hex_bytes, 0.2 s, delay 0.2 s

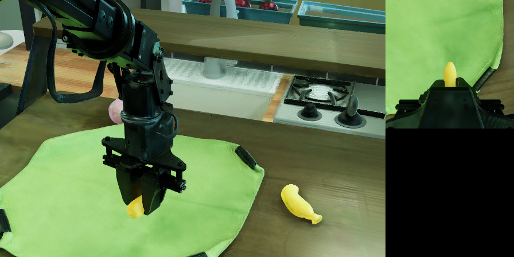R -50 348 471, 0 100 -2, 84 -1 -54, 17. Camera 404, 0 49 87, 100 0 0

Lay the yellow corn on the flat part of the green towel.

7E179E8448058107E7FFF
